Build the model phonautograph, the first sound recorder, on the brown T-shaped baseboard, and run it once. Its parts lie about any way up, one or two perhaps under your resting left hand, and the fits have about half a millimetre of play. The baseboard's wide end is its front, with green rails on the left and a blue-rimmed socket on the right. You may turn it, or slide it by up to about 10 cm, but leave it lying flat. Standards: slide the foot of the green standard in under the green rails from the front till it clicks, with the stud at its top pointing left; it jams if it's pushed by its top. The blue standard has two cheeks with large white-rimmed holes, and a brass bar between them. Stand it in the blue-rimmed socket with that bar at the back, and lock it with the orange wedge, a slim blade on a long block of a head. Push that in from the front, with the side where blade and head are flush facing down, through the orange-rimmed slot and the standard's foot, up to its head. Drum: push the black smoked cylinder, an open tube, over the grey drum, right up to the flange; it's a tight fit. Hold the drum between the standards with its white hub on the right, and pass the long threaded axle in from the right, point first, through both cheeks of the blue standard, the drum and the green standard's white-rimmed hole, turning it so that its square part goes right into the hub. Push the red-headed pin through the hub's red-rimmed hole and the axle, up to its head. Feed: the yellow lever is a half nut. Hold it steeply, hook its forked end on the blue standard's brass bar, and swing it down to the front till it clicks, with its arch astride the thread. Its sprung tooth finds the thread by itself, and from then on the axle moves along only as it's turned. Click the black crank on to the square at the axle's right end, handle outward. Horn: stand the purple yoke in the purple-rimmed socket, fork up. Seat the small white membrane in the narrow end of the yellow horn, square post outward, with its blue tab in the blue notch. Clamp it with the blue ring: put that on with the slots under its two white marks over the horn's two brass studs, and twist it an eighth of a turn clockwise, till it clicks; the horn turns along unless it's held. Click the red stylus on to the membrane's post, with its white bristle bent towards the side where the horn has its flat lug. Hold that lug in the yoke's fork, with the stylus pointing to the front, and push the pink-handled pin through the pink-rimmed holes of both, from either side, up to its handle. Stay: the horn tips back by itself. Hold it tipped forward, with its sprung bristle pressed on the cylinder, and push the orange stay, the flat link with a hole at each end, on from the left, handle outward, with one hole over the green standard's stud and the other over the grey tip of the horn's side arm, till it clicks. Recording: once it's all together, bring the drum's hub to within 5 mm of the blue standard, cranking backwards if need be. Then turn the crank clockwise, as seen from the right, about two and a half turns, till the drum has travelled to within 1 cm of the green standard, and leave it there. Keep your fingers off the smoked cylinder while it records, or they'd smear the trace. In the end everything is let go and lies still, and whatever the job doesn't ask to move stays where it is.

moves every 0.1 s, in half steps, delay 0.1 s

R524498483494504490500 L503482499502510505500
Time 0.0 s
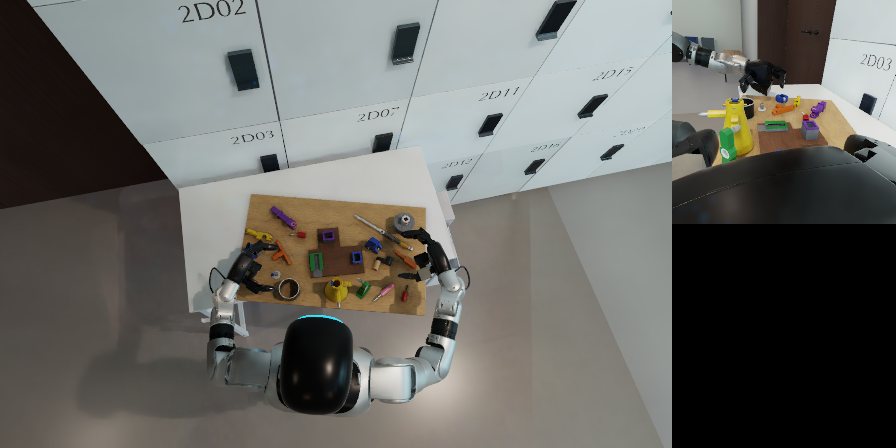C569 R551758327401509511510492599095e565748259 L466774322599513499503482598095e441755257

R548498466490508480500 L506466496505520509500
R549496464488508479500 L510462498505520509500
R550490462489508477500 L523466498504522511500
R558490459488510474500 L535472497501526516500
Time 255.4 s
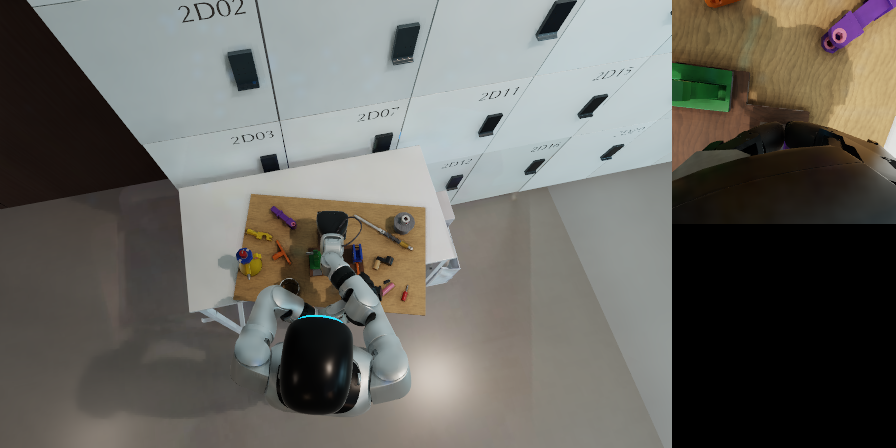C569 R500782352474597504478490597000e523736291 L526788313494585552599501510013e472743293

R511534478487504500500 L499500511
R511534478487504500500 L499500511
R511534478488504501500 L499500511
R511534478488504501500 L500500513
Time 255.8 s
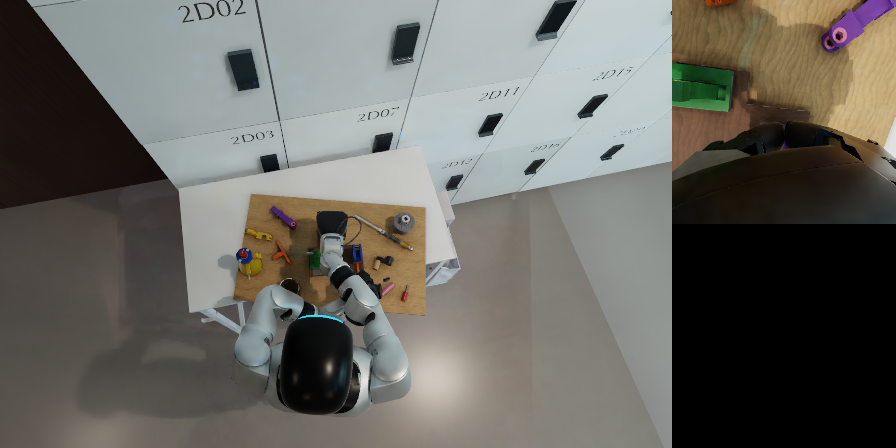C569 R500782352475597504478490597000e523736291 L525788314494585552599501511013e472743293

R511534478488504501500 L500498518
R511534478487504500500 L499498515
R511534478487504500500 L499498515
R511534478487504500500 L499498515
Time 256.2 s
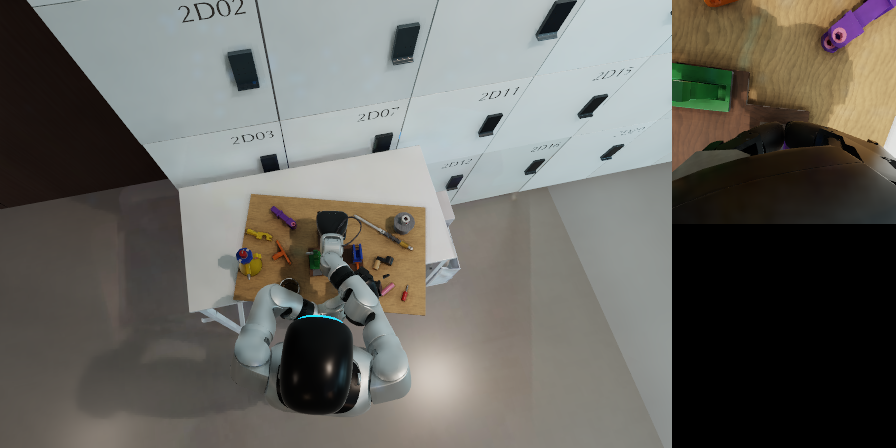C569 R500782352475597505478490597000e523736291 L525788316494585552599501511013e472742294

R511534478488504503500 L500498513
R511534478488504503500 L499500515
R511534478488504503500 L501500516
R511534478487504500500 L499500515
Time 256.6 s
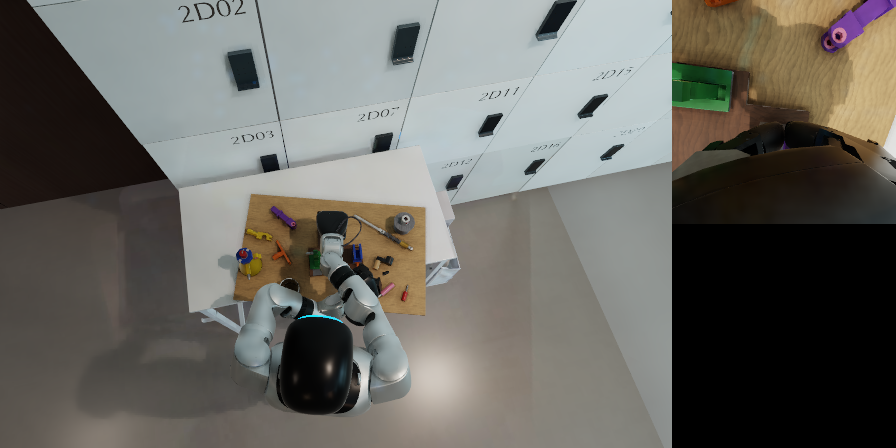C569 R500782352475597505478490597000e522736291 L525788319494585552599501511013e471742294

R511534478487504500500 L499498515
R512534479487504500500 L499498515
R511534478488504503500 L500498513
R511534477488504503500 L501500512
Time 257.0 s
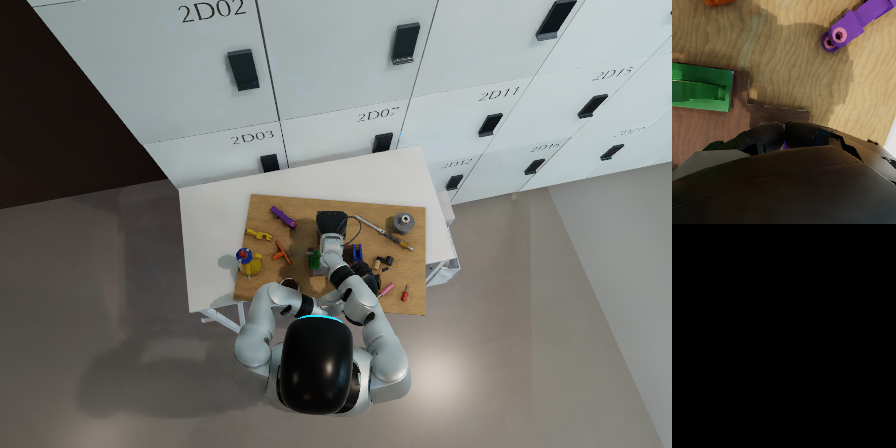C569 R499782352475597504478490597000e522735291 L525788321494585552599501511013e471741294

R511534477488504503500 L500500500
R511532478487504500500 L500500500
R511532478485504499500 L498498499
R513534478485506499500
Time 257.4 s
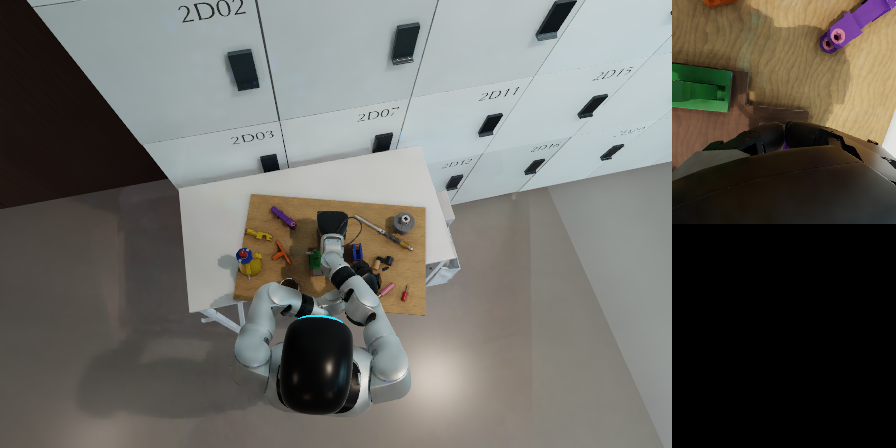C569 R499782352474596505478489597000e523736291 L525788321494586551599501510013e471741294

R511532478487504500500
R511532478487504500500
R511532478487504500500 L496498503
R511532478487504500500 L494496508502498501491
R511532478487504500500 L495496511
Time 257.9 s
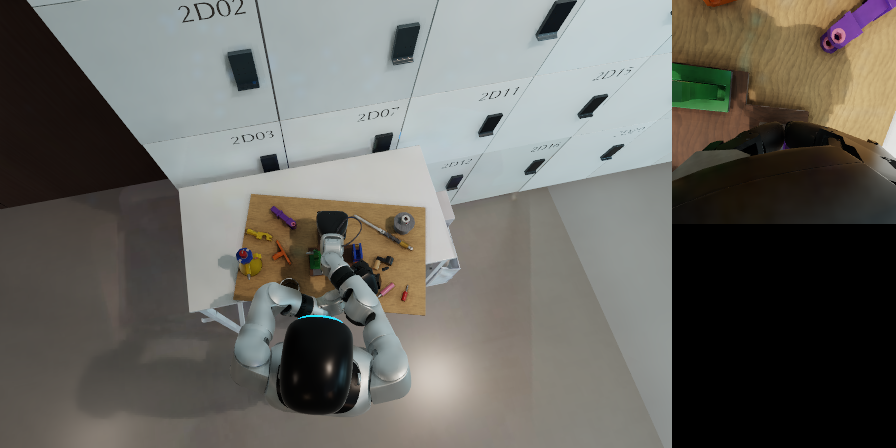C569 R499782352474597505478489597000e523736291 L525788321494585552599501510013e471741295

R511532478487504500500 L494496517503496499491
R511532477487506500500 L494496517
R511532478487506500500 L496496518
R511532478487504500500 L496496518
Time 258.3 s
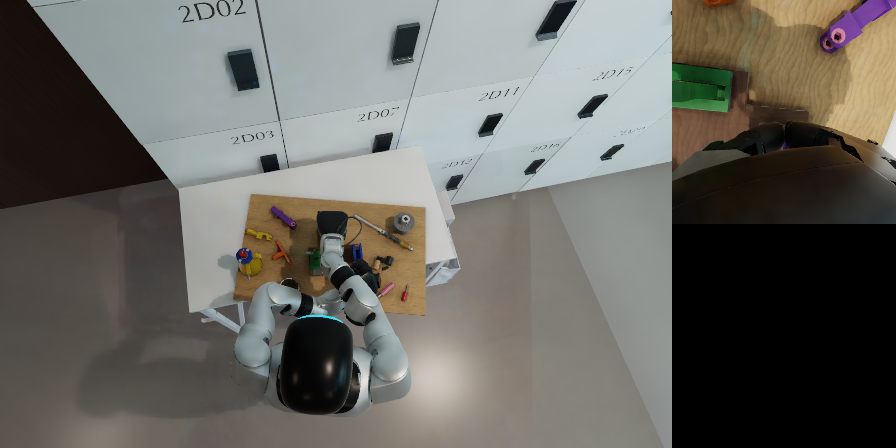C569 R499782352474596505478489597000e523736291 L525788322494585552600501510013e471741295

R513532478487504500500 L496496518
R511532478486504502500 L495496515
R511532478487504500500 L496496513
R513532478485506499500 L497496512
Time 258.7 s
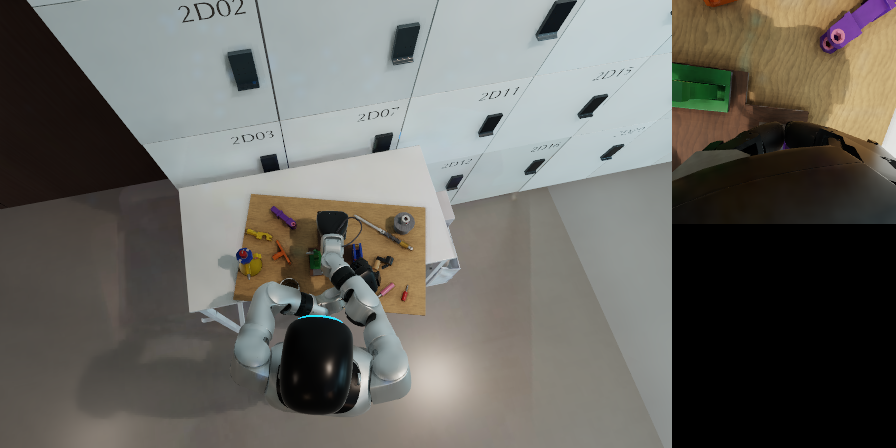C569 R499782352474596506478488597000e523736291 L525788323494585552599500510013e471741295

R511532478487504500500 L497496512
R511532478487504500500 L497498512
R511532478484504501500 L497498510
R511532478487504500500 L496498509
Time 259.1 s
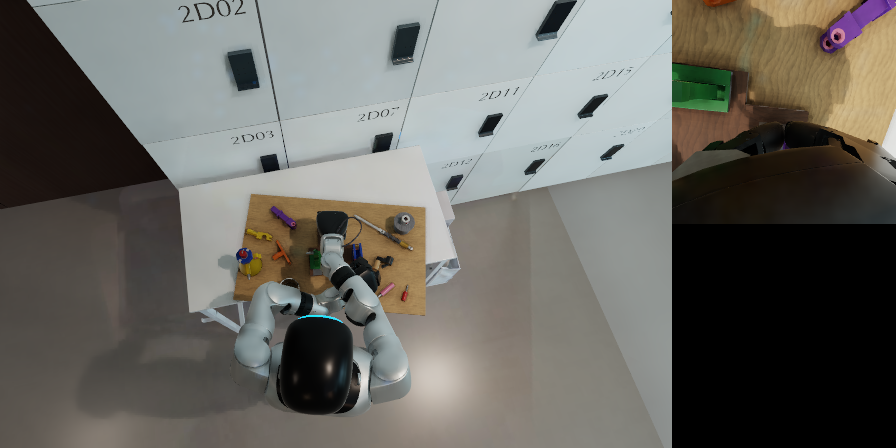C569 R499782352474596506478488597000e523736291 L525788323494585552599500510013e471741295

R511534477487506500500 L496498507
R511532477487506500500 L496498507
R511532477484504501500 L496498507
R511532477484504501500 L496498507
